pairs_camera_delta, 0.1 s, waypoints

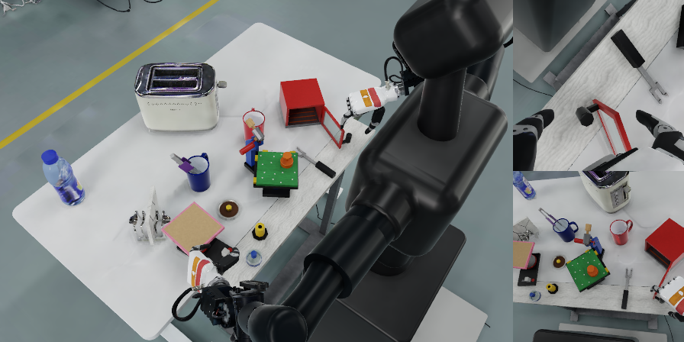R 304 -133 1369, -29 77 57, -95 -14 -29, 78, tips -15 82 203, -18 182 213, -23 117 143, -43 121 142, -62 127 142. L -91 194 1067, 45 -32 83, -89 -15 42, 66, tips 0 104 184, 6 193 188, 14 135 130, 34 139 128, 53 146 128. Camera 1135, 0 -59 -81

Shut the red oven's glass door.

R: position x=+24 y=-3 z=+29 rotation rx=-3.7 ry=+4.8 rz=+8.6 grip=+6 thumb thumb_x=+0 thumb_y=+1 thumb_z=+0 index index_x=+0 index_y=-1 index_z=+0 | L: position x=+0 y=+0 z=+0 rotation rx=-0.3 ry=+0.2 rz=-0.5 grip=+5 thumb thumb_x=+0 thumb_y=+0 thumb_z=+0 index index_x=+0 index_y=+0 index_z=+0 little little_x=+0 little_y=+0 little_z=+0
